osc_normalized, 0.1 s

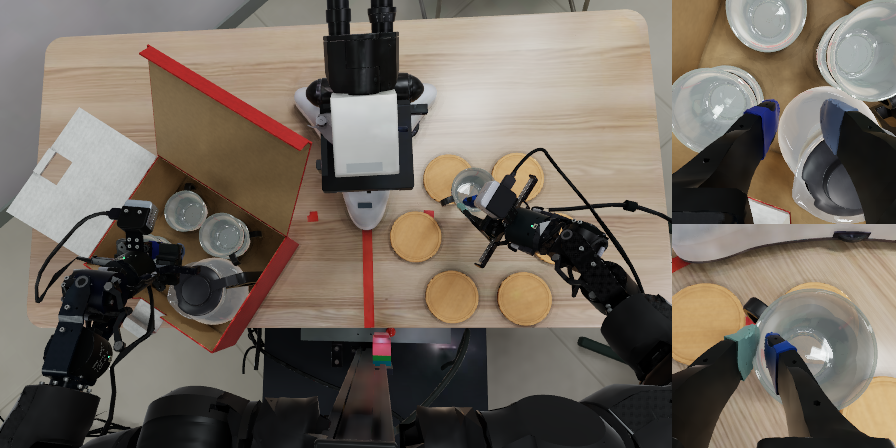R 293 -159 94, 41 65 -63, 84 -54 0, 5. L 213 324 140, 37 -9 -93, -11 -99 5, 27. Camera 143 -4 926, 14 7 -99, 1 -100 -7

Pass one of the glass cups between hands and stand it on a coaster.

[0.012, -0.011, -0.005, 0.004, 0.000, -0.005, 1.00, -0.003, 0.029, -0.009, 0.007, -0.005, 0.022, 0.45]
